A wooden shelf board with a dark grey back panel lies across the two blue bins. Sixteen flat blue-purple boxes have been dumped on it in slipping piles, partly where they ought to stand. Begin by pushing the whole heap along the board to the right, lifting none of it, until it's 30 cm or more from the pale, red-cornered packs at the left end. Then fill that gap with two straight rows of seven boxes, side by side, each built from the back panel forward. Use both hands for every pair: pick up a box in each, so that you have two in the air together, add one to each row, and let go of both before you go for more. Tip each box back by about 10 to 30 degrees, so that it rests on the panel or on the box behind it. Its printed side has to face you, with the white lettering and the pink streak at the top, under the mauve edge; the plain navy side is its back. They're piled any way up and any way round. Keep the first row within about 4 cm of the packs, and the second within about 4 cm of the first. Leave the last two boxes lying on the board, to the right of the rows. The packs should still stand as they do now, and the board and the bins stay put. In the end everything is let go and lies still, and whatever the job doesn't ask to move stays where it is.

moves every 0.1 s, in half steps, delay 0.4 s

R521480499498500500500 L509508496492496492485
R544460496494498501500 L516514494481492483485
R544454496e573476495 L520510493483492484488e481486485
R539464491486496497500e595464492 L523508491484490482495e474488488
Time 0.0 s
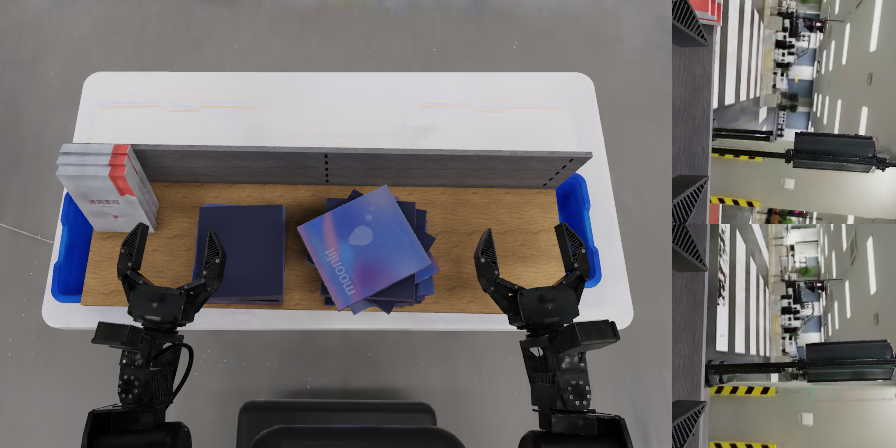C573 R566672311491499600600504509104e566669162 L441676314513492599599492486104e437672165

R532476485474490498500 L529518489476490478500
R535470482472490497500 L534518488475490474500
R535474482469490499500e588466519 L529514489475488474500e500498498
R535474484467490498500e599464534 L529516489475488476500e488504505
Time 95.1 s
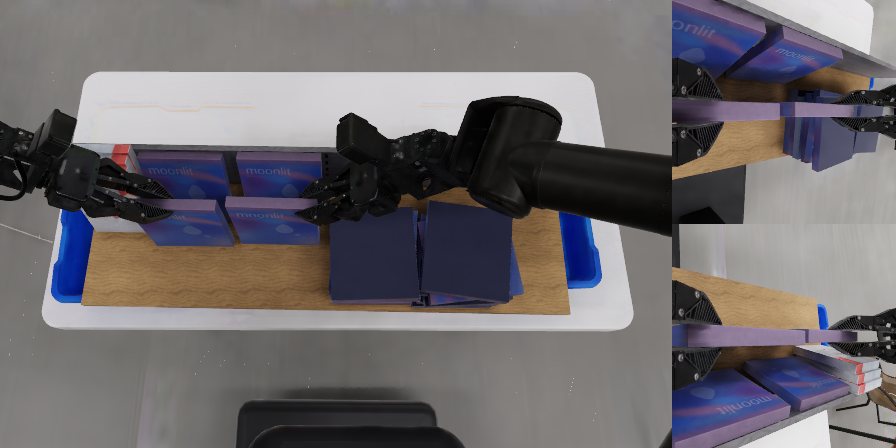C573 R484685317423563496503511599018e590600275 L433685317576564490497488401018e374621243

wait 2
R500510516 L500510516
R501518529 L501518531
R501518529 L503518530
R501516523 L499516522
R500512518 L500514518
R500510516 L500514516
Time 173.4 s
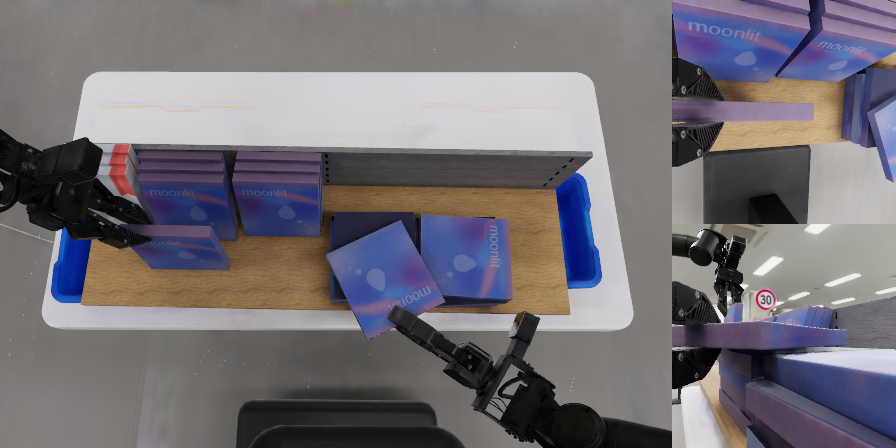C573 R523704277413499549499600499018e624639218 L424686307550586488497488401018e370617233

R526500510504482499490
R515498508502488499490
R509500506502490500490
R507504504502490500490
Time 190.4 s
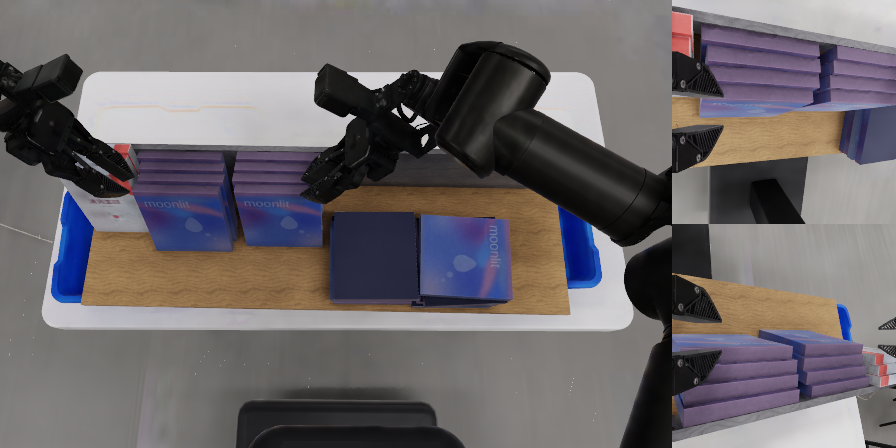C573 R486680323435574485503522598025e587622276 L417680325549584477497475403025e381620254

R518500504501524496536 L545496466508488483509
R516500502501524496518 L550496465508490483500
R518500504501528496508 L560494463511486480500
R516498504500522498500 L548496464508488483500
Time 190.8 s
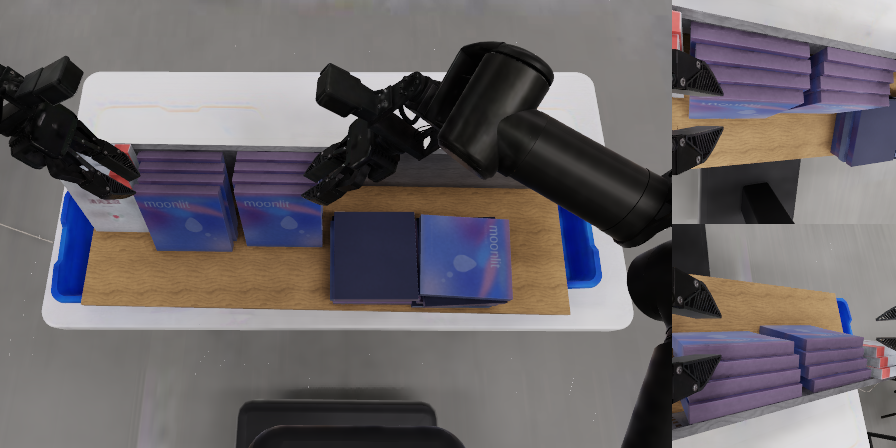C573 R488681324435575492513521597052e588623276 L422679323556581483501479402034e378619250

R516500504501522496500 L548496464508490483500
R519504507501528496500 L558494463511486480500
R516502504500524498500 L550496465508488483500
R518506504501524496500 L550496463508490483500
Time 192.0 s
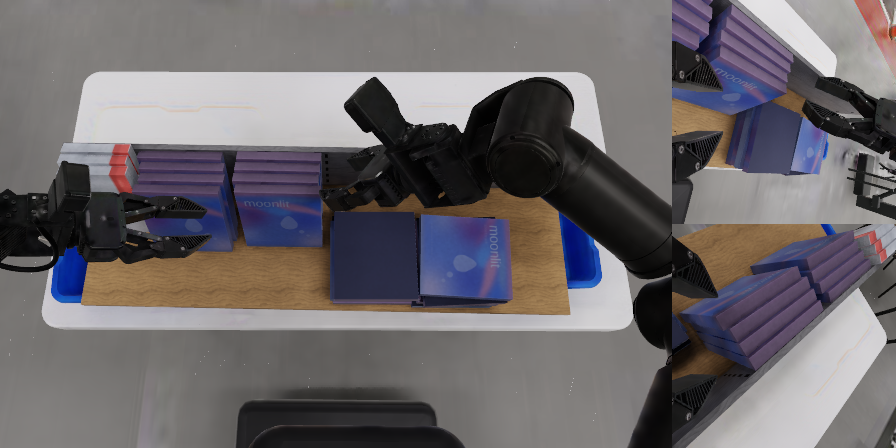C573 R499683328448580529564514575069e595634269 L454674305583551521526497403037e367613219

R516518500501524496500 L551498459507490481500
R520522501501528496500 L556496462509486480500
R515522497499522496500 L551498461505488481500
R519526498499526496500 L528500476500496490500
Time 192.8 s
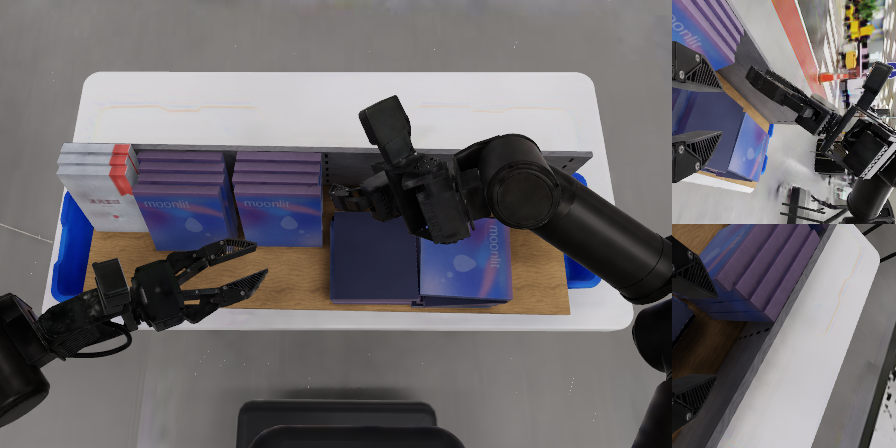C573 R506688331467582548588508546069e597641264 L473672292588526539541499409037e367613213

R519546496501536494500
R515548495499532494500
R511548496499528496500
R509550498499518498500
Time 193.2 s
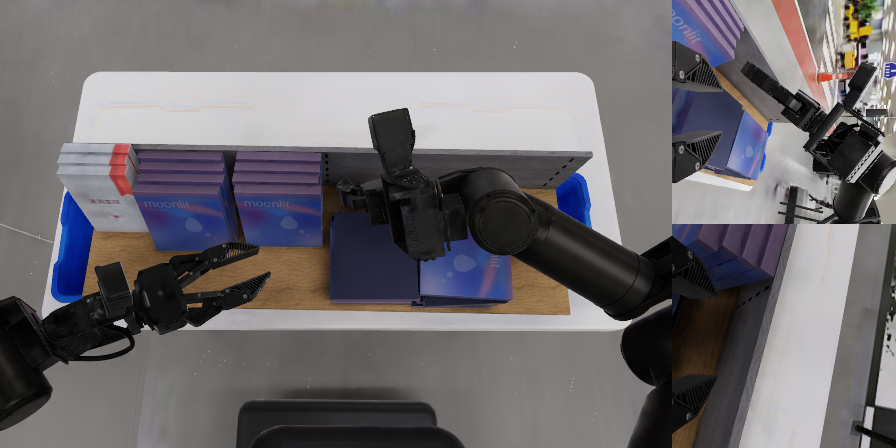C573 R513695333485582556598504520069e595648261 L473672292588526539541499409037e367613214

R503554495498508500500
R501542486
R500532475
R498518465
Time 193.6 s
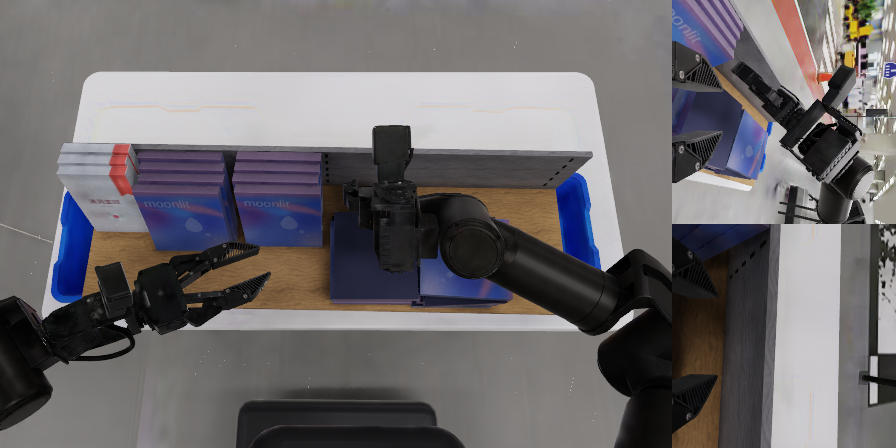C573 R516704333499581558600501500069e592654259 L474672292588526539541499409037e367613214

R502510459e515498489
R500504455500502500500e515496489
R502504455
R500504455
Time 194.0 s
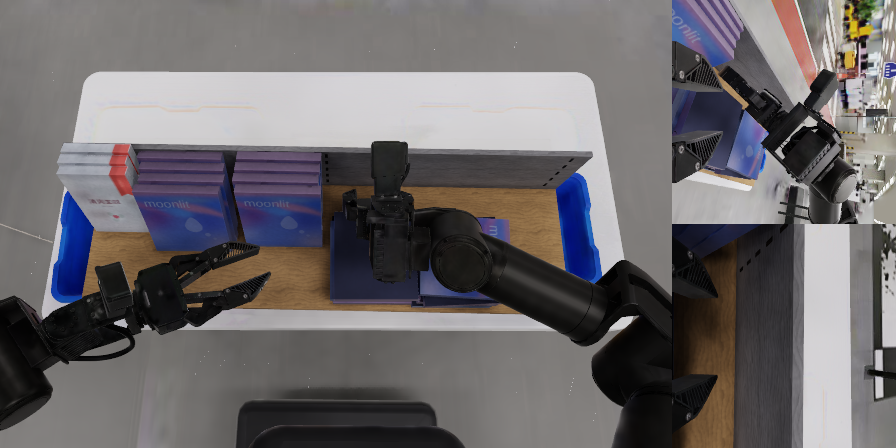C573 R516710329500581558600501498069e593657256 L474672292588526539541499409037e367613214

R501506453
R506482475496500499500
R514458495
R541458518502502499500
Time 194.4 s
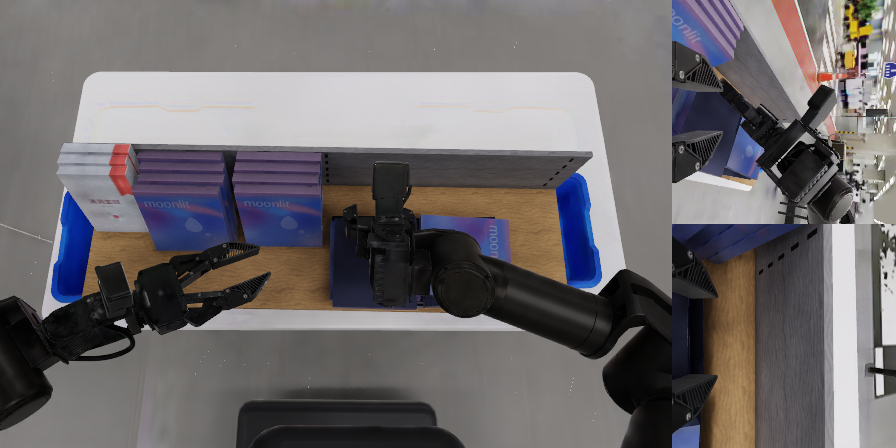C573 R516709321501581559600501497069e595657254 L474672292588526539541499409037e367613214

R564478524
R572494519e553454486
R571494521500504500500e549454485
R573496522
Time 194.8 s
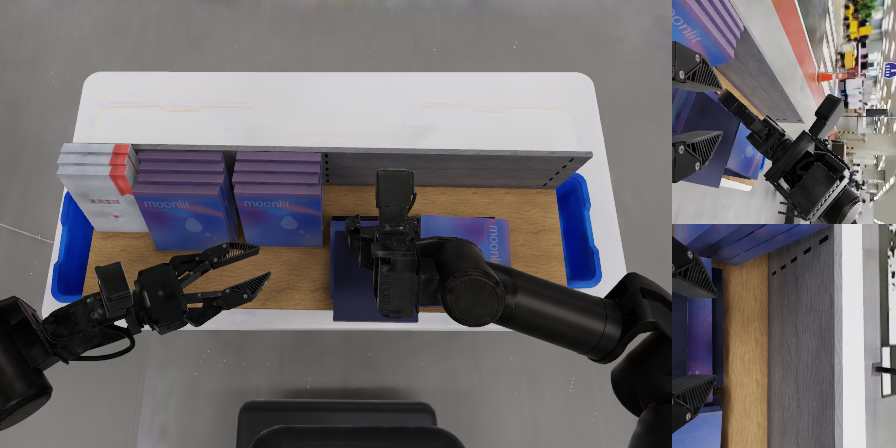C573 R519704320501582558600501497069e599654252 L474672292588526539541499409037e367613214

R575500520
R556498515
R556500515500504498500
R564500517
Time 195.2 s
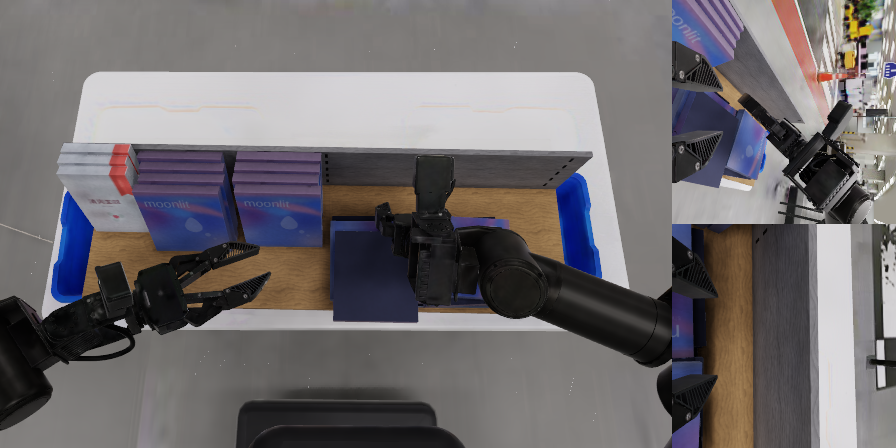C573 R532703323501582557600501497069e608647249 L474672292588526539541499409037e367613214

R579500521
R554498515
R544508513500504498500
R546520513
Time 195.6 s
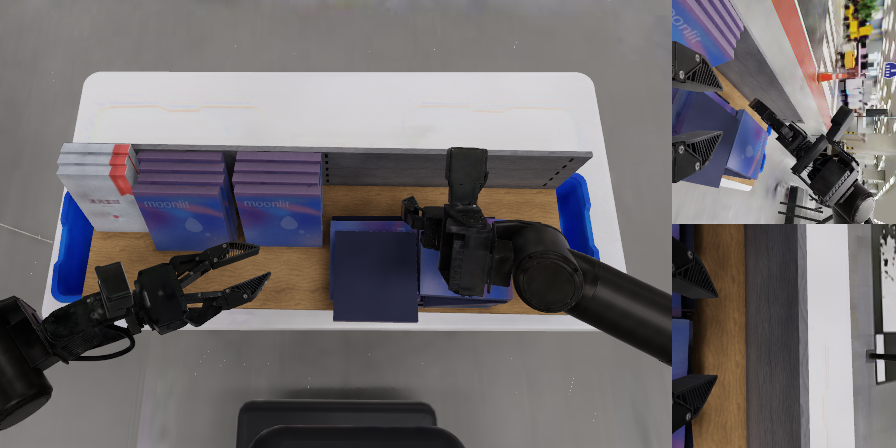C573 R544703326501582557600501496069e614642245 L474672292588526539541499409037e367613214

R541536508
R521544499
R503534478
R499518463
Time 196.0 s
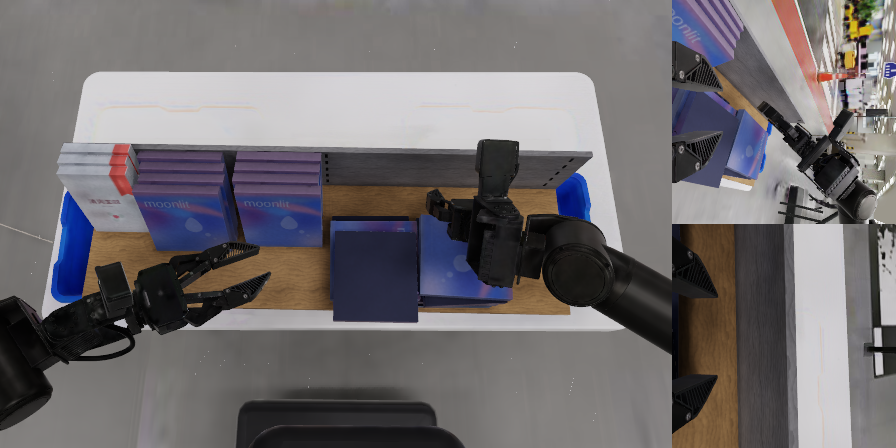C573 R555705330502581558600501494069e618638241 L474672292588526539541499409037e367613214

R500506457500498500500
R502506455
R503506453498496500500
R502508449
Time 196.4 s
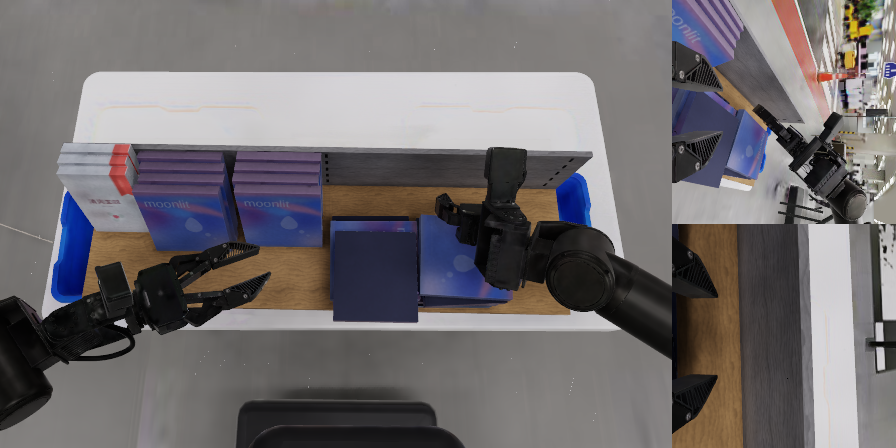C573 R556710327503581558600501494069e619638238 L474672292588526539541499409037e367613214

R501508451
R501508453498498500500
R502508467
R502496484
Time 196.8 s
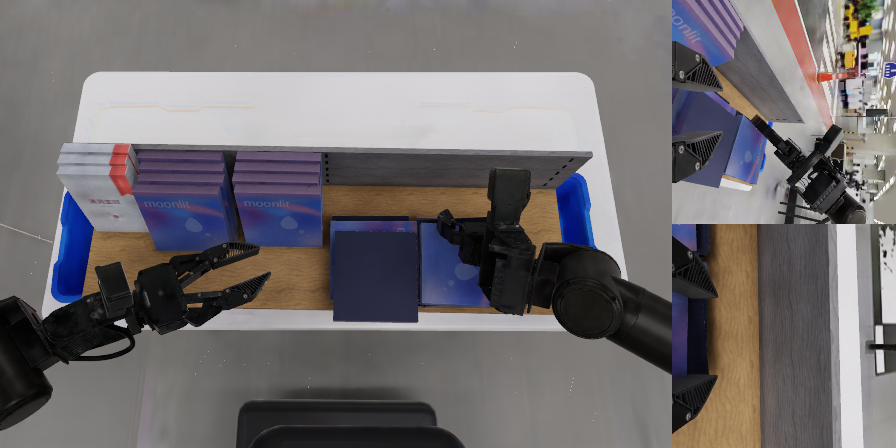C573 R556709319501581559600501496069e622636234 L474672292588526539541499409037e367613214

R501486494
R502480499
R503480505
R501482504
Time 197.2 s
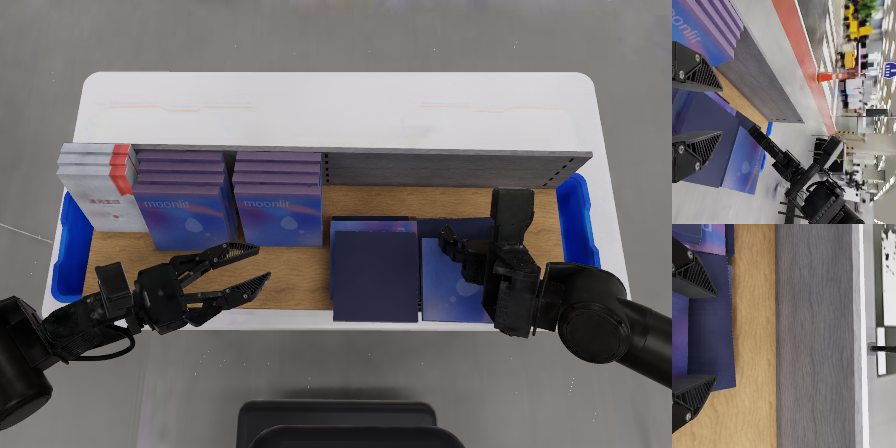C573 R556709314501581558600501497069e624634230 L474672292588526539541499409037e367613214

R501482504
R503482503
R503484503
R501490502
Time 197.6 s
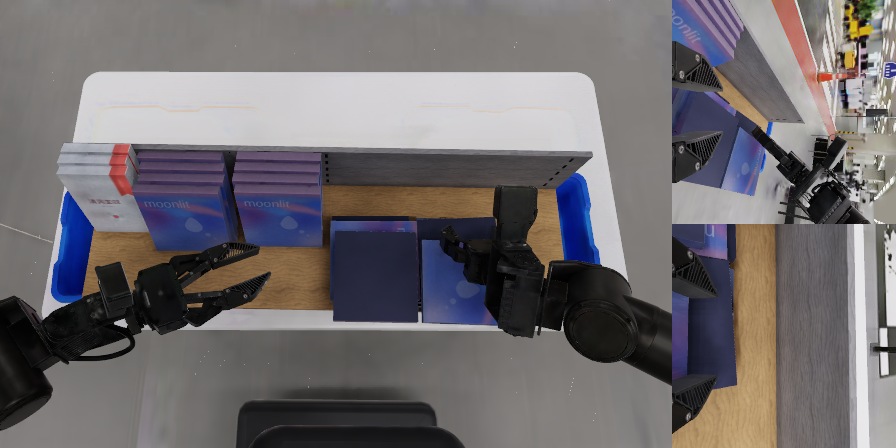C573 R556706314501582558600501497069e624632230 L474672292588526539541499409037e367613214

R501494502
hold
hold
hold
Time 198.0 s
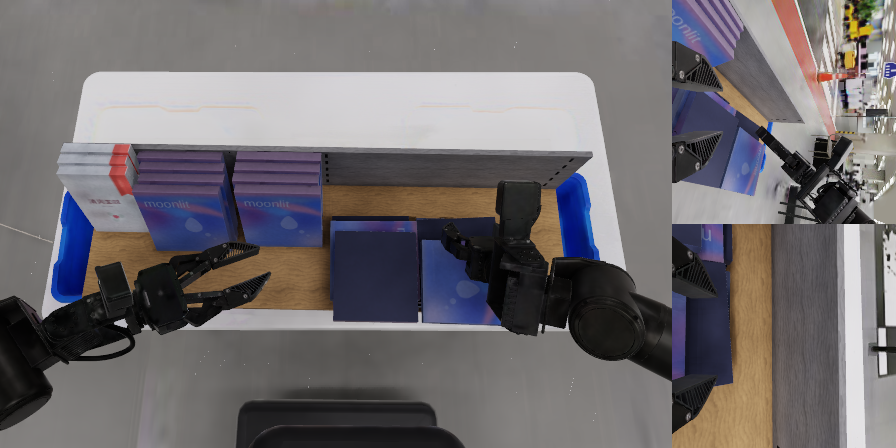C573 R556703314501582558600501497069e624631230 L474672292588526539541499409037e367613214

hold
R519490480502500511468 L505510495511500505500
R539482458503502523468 L511520488522500509500
R553486451501504521475 L512524484521502507500
R551488449501504521490 L510526486521502507500
R550486444500504525500 L509528488522500509500
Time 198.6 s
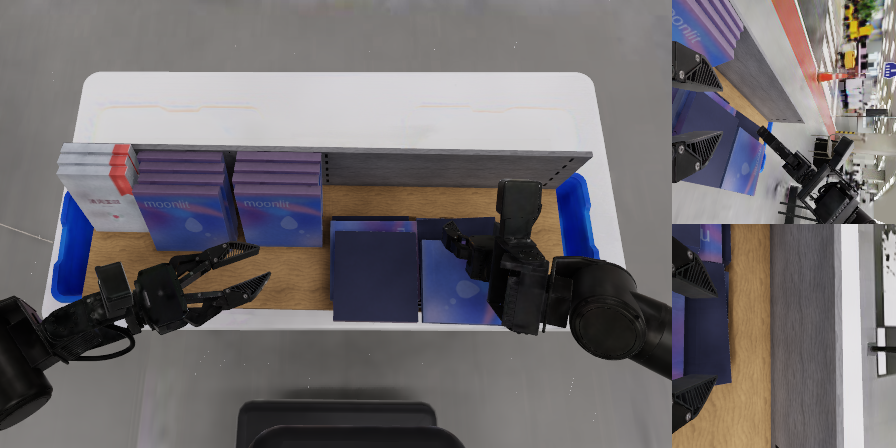C573 R558701312495581559600508497055e627625225 L474673291587526541541506409037e367614214

R550490444499504522500 L510526486520500509500
R550492446501504523500 L510526486522502509500
R551492442502504527500 L512530484526502510500
R547496451499504520500 L509524488521502507500
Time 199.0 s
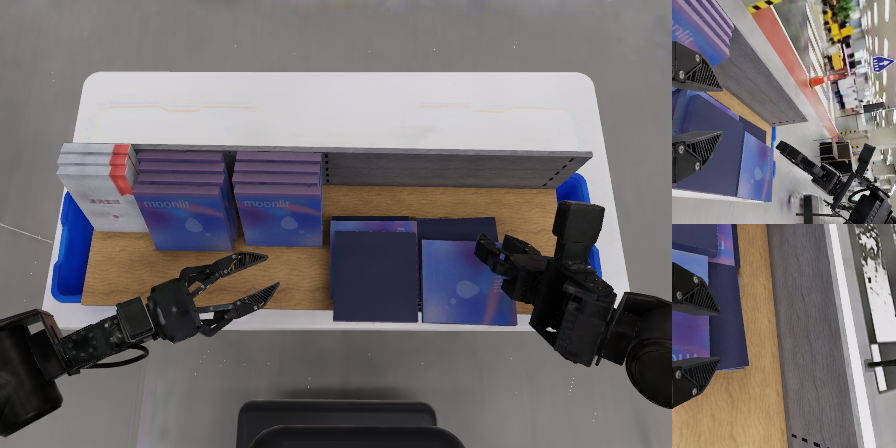C573 R565697304483577561597524496038e630609212 L477677289586525544539523411037e367617216

R545500451498504524500 L510528486522502509500
R543498449502504533500 L512534484532500514500
R550510446500508535500 L515540479532502514500
R539514450500508535500e494486499 L516540477532502514500
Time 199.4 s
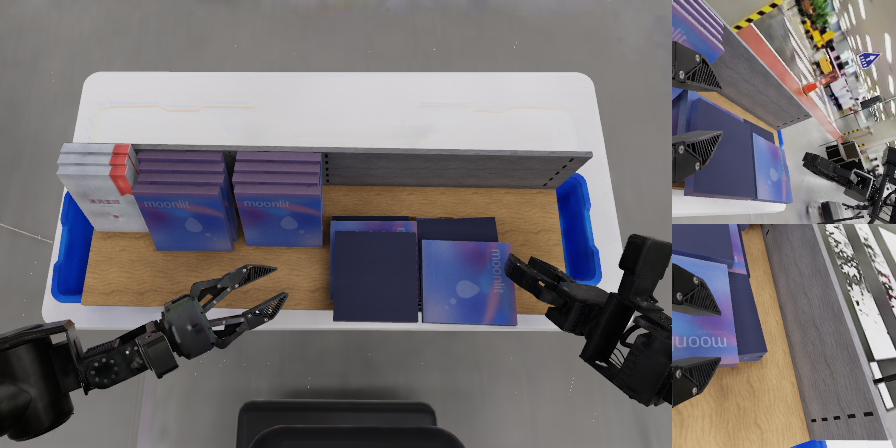C573 R574694294470572562591541496038e627593200 L479682286586522547536540416037e368620219

R532516454502506535500e502500509 L515540479534502514500
R530520452502504535500 L518538478532502514500
R528522453499506537500 L515540479532502514500
R525522457499506537500 L515540479534502514500
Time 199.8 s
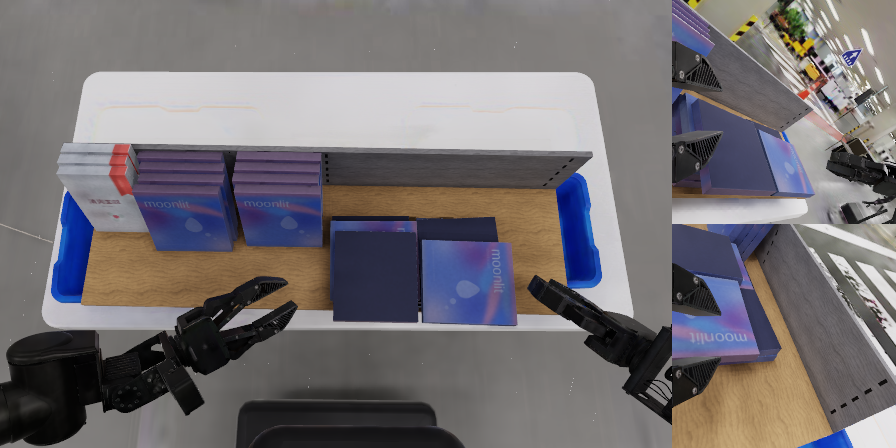C573 R579692286453559566576565496038e625587195 L482688283584518551529564429037e369625222

R516526461501504537500 L515540479534500514500
R508532465501504537500 L515540479532502514500
R499540471501504537500 L516542477532502514500
R491546477501502537500 L515542479534502514500e517548498
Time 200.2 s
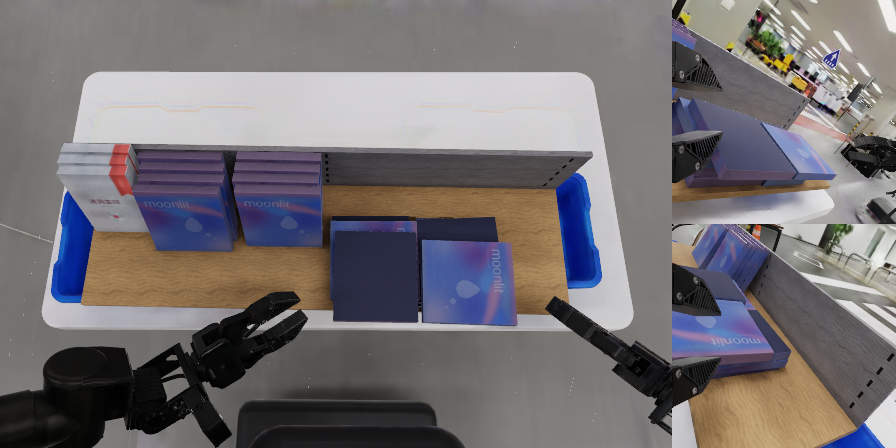C573 R584694277441542568555583496038e627591198 L486695279583513554521583448037e371631226

R482548481502502535500 L516538477530502513500e518546494
R483544486501502529500 L508534485524500512500
R484538488499502522500 L507526487520500509500
R492524492499500512500 L502518490511500505500
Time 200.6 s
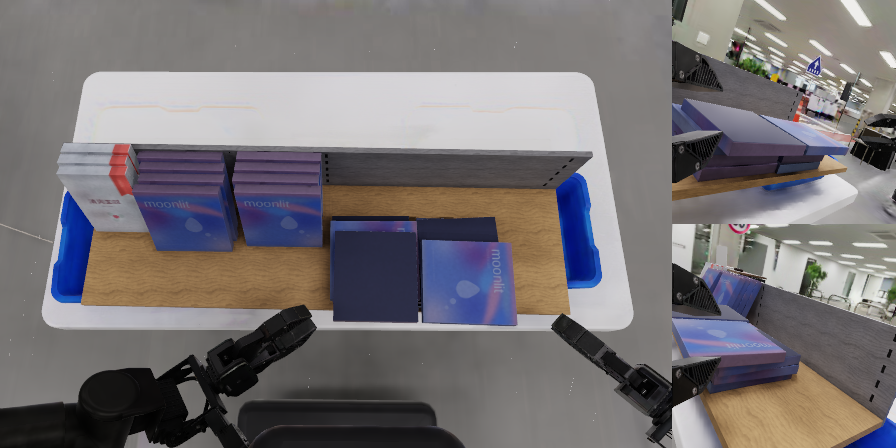C573 R584699273433522571530595499038e629603202 L490702275584506555511595471037e374639228

R492518492500500510500 L504516491507500504500
R494518492499502512500 L503516495511500507500
R490520489499500512500 L504516491509500506500
R492520492500500510500 L502516492509500504500
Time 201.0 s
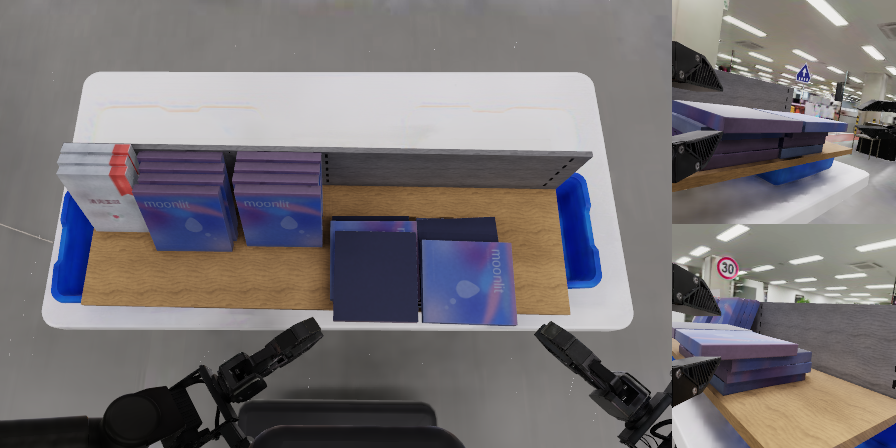C573 R581705271431510572514599500038e630616207 L492707272583503555506599486037e377646227

R494520492500500510500 L504516491509502504500
R492518492499500512500 L504516493509502506500
R494516492500500508500 L501514494507500506500
R495510495 L499510496
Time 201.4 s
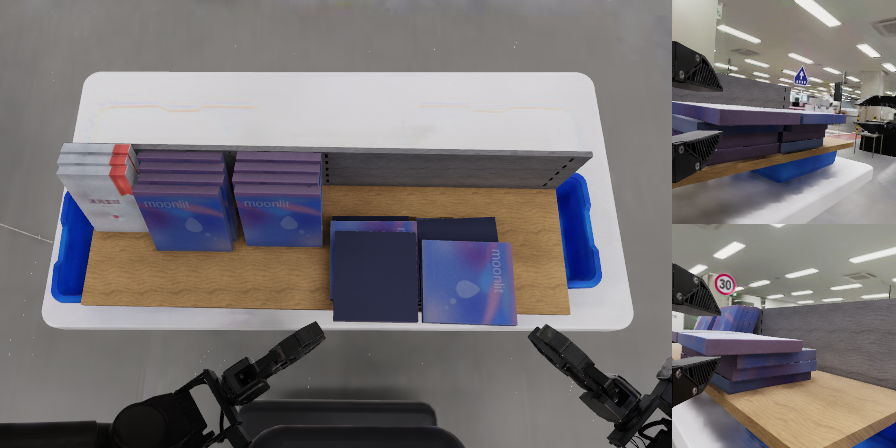C573 R580708271431503573506600501038e630622210 L493709271583501555503600494037e378649228

R499506496 L499506498
R499504496 L498504500
R499504496 L498504500
R499504496 L498504500
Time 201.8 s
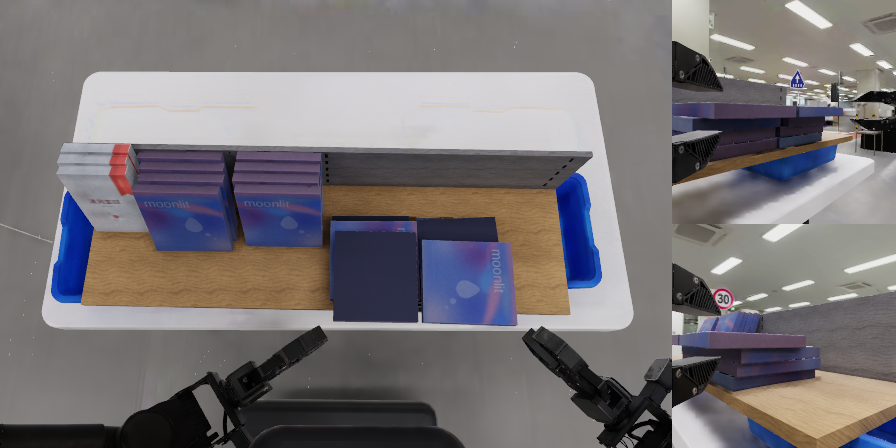C573 R579710270431499573500600501038e629626211 L494710270583501555500600499037e380651228

R500504498
hold
hold
hold
hold
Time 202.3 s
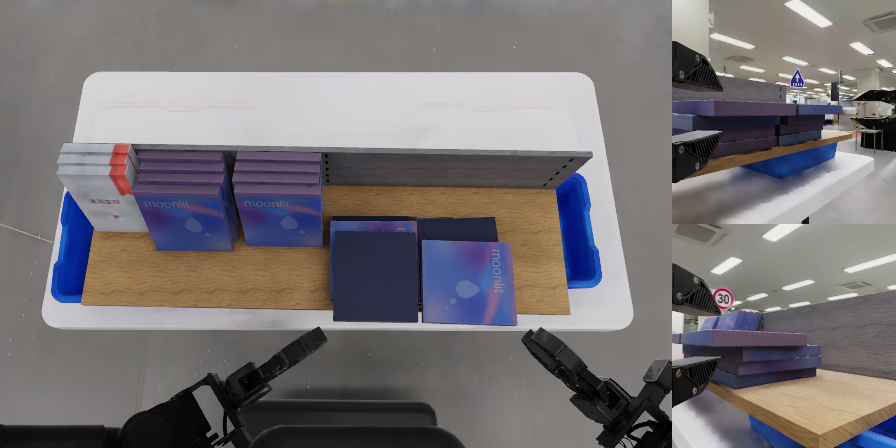C573 R579710270431499573500600501038e629627211 L494711270583501555500600499037e380651228

L524500512
L542500520
L546494523
L532496522
L526496519
L522496518
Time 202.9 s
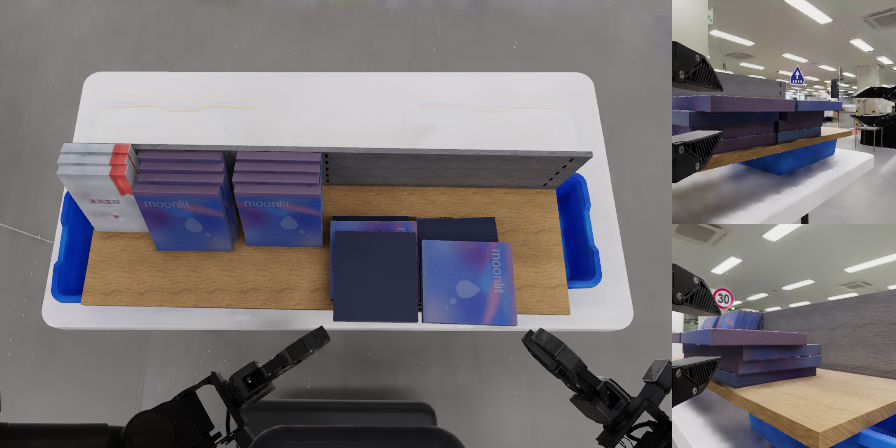C573 R579711270431499573500600501038e629627211 L498711272584502555499600498037e381653229

L514498511
L510498511
L512498511
L515496514
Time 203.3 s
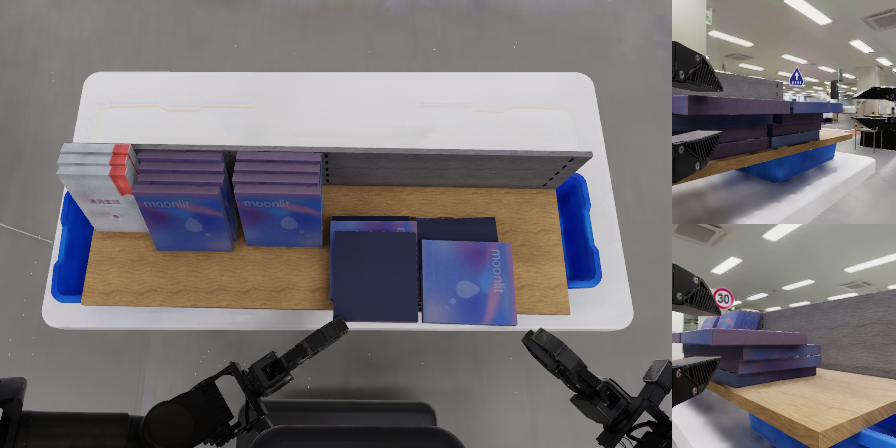C573 R579711270431499573500600501038e629627211 L504711275584502555499600498037e385656232

L513496513
L512496511
L510498511
L506498508
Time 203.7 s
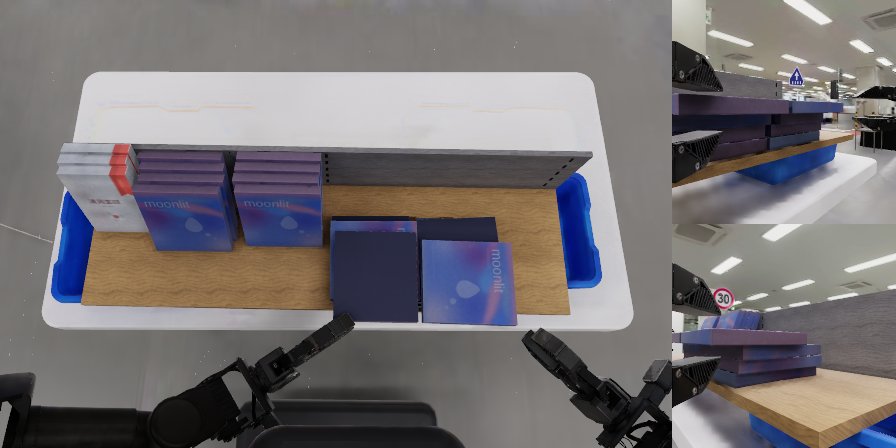C573 R579711270431499573500600501038e629627211 L506711277584502555499600498037e386658233

L503496505
L501496502
L501496502
L501496502
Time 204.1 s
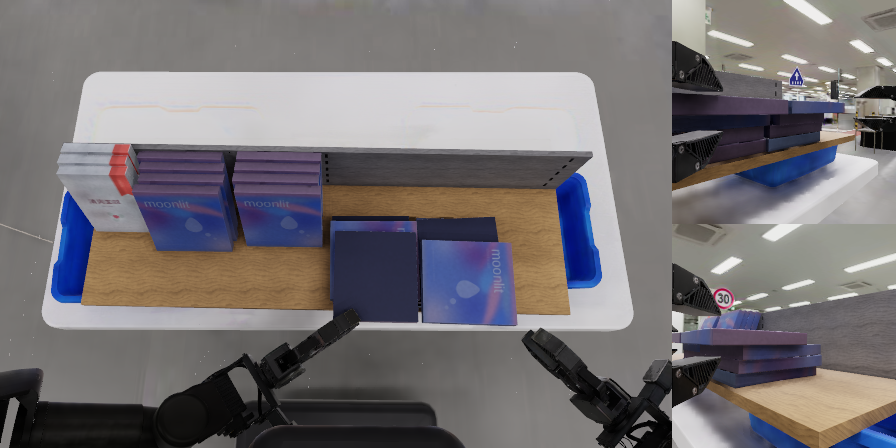C573 R579711270431499573500600501038e629627211 L508712278584502555499600498037e387659234

L501496502
L501496502
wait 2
L500498500500500498463
L500500500500500498463
L500504500500500500473
L498506500500500502481
L498506500498500501481
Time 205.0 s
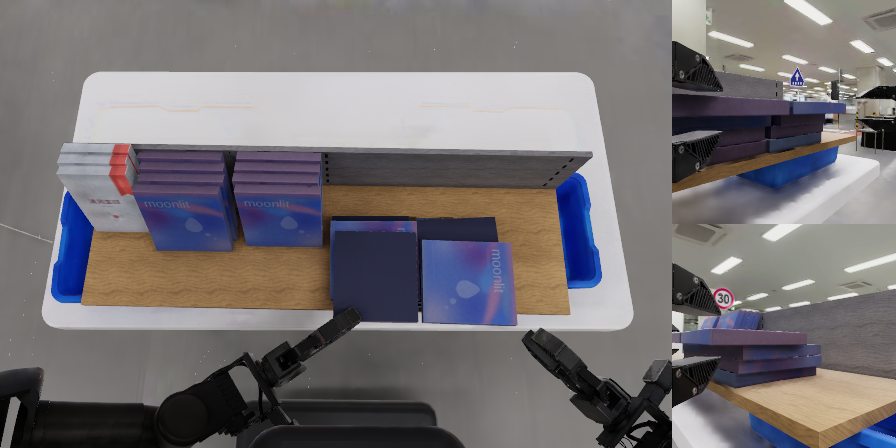C573 R579711270431499573500600501038e629627211 L508711278583501555500600499027e388659234

L498506500498500501481
L498506500
L498506500
L498506500
L498506500
L498506500
L498506500
L498506500
L498506500
L498506500
L498506500
L498506500
L498506500
L498506500
R484500498500502500500 L493478496496500501490
R469500499500504500500 L487452493493500502490
R474498496 L471436485485500501490
R490498498 L464428479481500495490
L475450486487500495490
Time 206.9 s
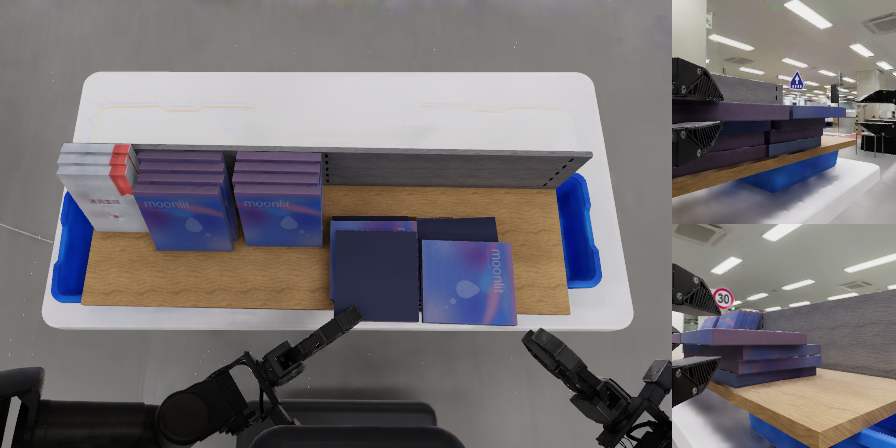C573 R578711270432499573500600501038e629627211 L508710278583502555499600498019e386656233

L475454484484502496490
L460452476476502498490
L461450482480500497490
L463448483480500497490
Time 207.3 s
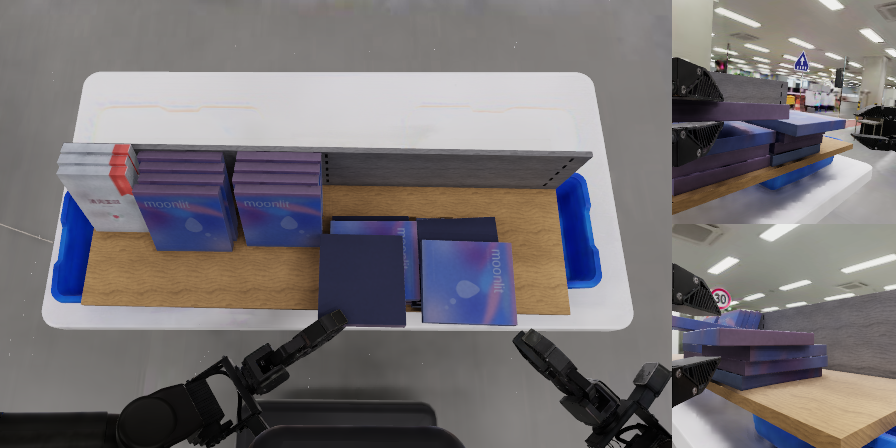C573 R575711269432499574500600501038e629627211 L500700274583511554498598483018e376643228

L455448481474500498490
L464454487482500498490
L463456493480500497490
L448456492472500497490
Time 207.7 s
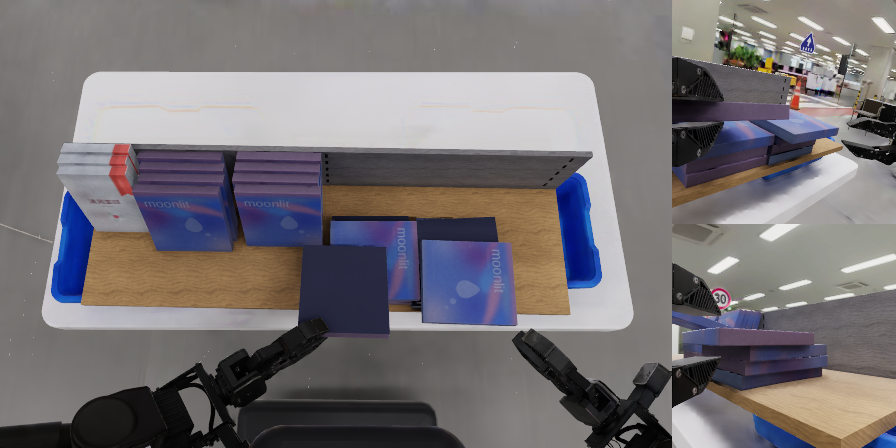C573 R575711269432499574500600501038e629627211 L492695270583521551497594466018e371631222

L463464501484500498490
L465470510482500500490
L450470511469500499490
L432470525471500501490
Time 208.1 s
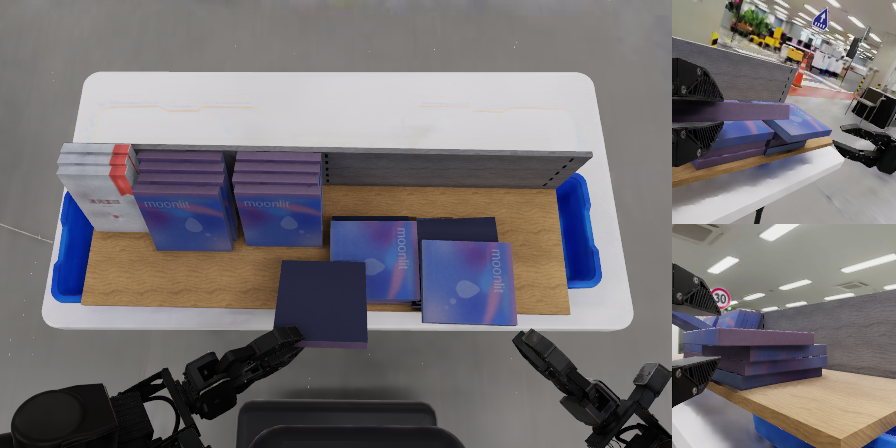C573 R575711269433499574500600501038e629627211 L482688267583531546498585447018e367616213

L434474527469500501490e508450485
L433476529469500501490e507458496
L432482525467500502490
L431484529467500502490
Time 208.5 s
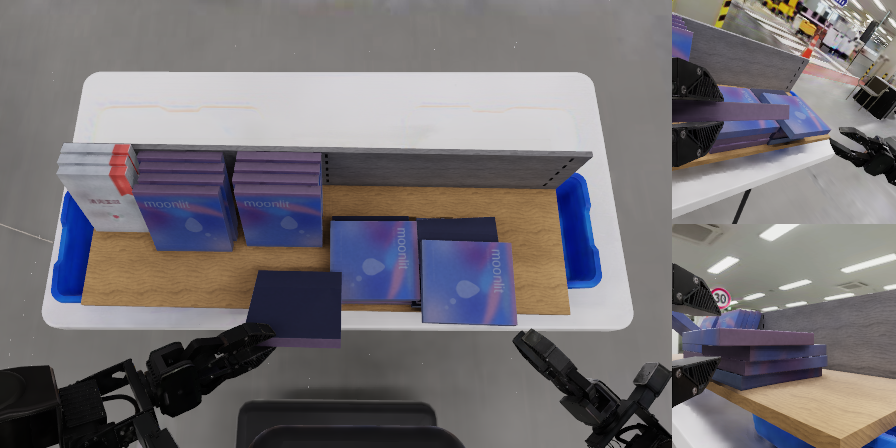C573 R575711269433499574500600501038e629627211 L472684268583540538498571430018e368603206

L433484531467500502490
L459490523484498500490
L464496530485498501490
L454498536473500500490
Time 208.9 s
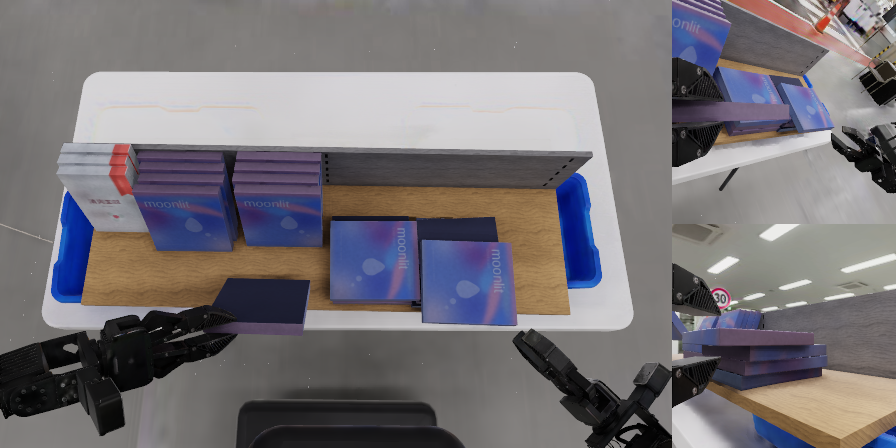C573 R575711269433499574500600501038e629627211 L458680272583550525497549413018e369597204

L460498538481500502490
L462504540483500502490
L458508547477500501490
L459508552479498501490
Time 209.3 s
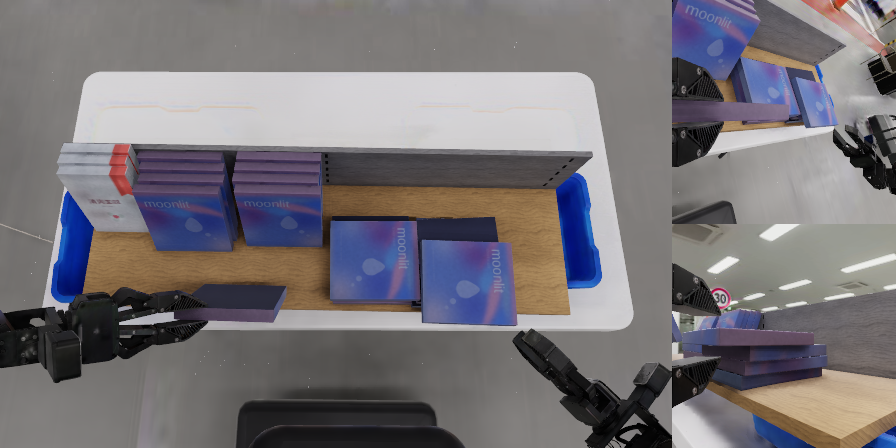C573 R575711269433499574500600501038e629627211 L448679278583554516497532405018e369598207

L459508552479498501490
L458510556479498501490
L460508556481498502490
L477502538490498500490
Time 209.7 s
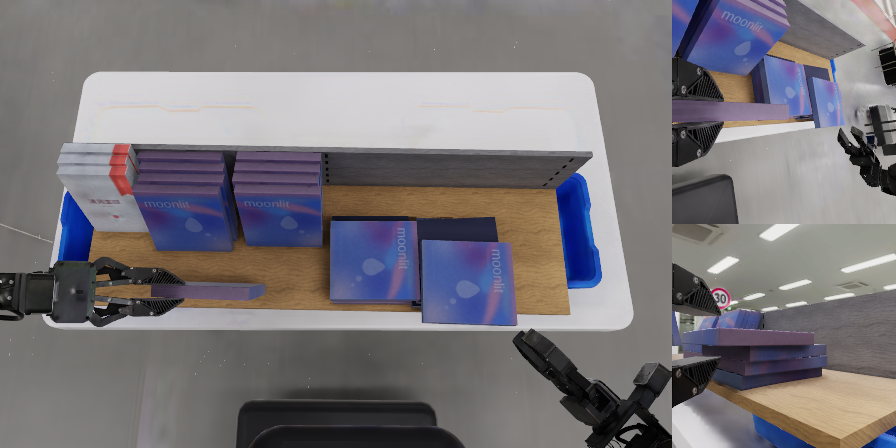C573 R575711269433499574500600501038e629627211 L440680285582557506496516401018e368604213

L482500533492498500490
L480502530489498502490
L482500533492498500490
L483500527494498501490
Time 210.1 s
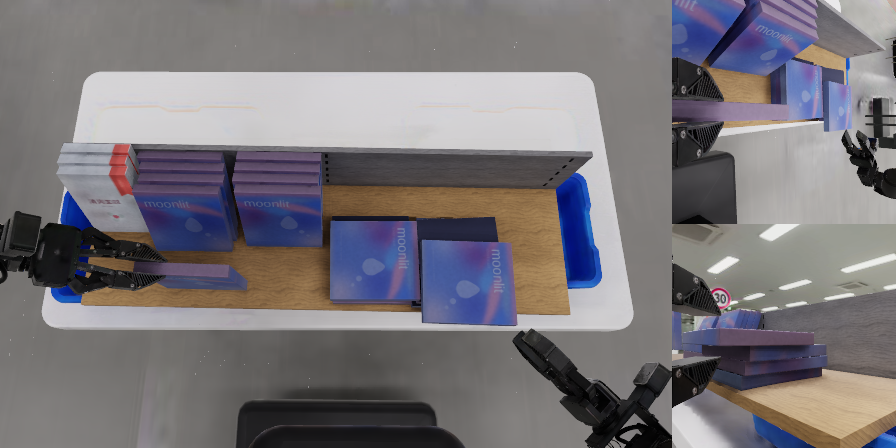C573 R575711269433499574500600501038e629627211 L433682293582557498496502400018e367612219

L489502522496498499490
L491500520496498499490
L492500517
L491498519498500501490
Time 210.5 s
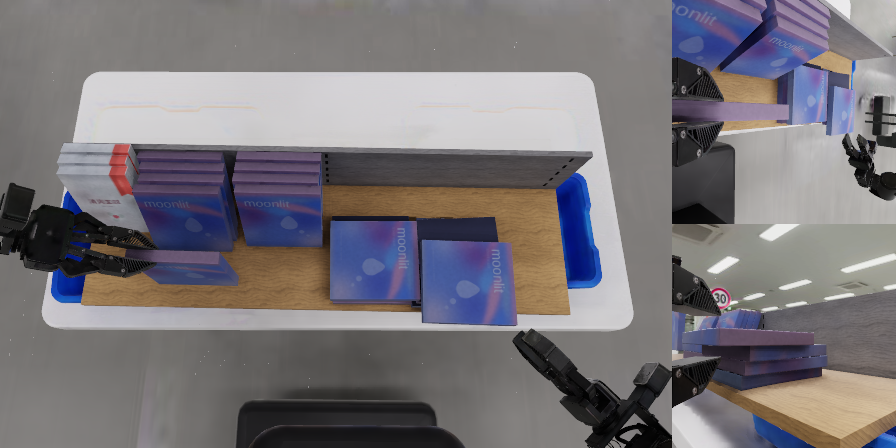C573 R575711269433499574500600501038e629627211 L429684298582557493496493400018e368617223

L492498517496500501490
L496498518
L497498512
L501498506
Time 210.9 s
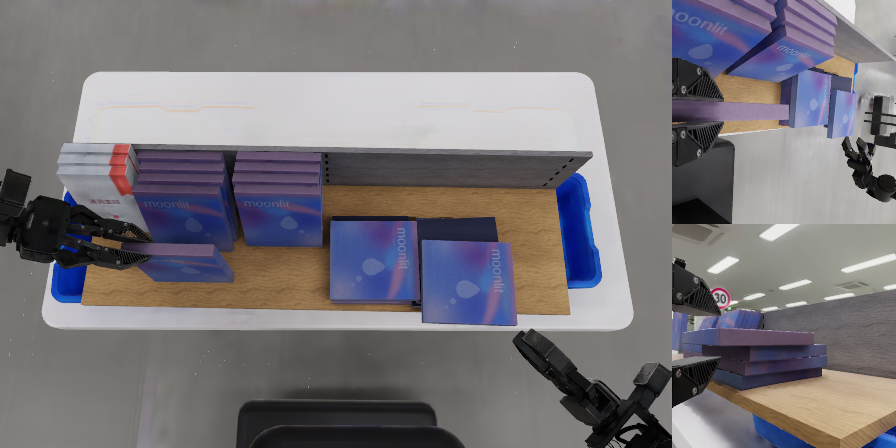C573 R575711269433499574500600501038e629627211 L426684300582557491496489401018e369620226

L501498504
L501498504
L501498504
L501498504
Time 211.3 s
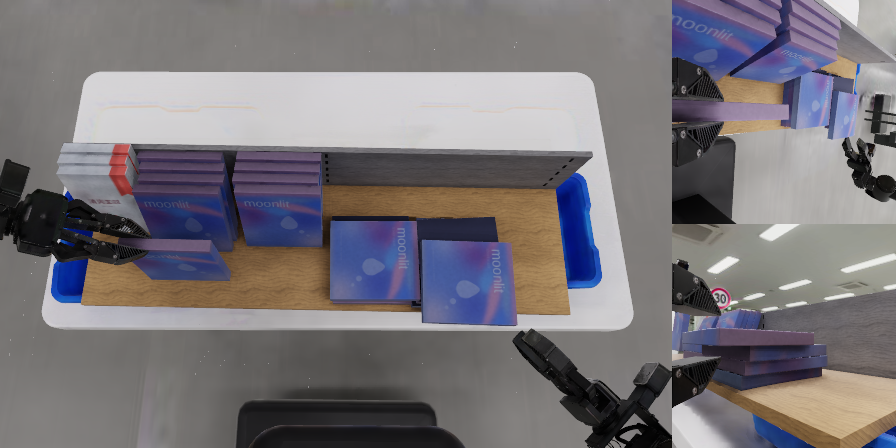C573 R575711269433499574500600501038e629627211 L426684301582557491497488401018e369621227

L501498504
hold
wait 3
R489500514
R479500526
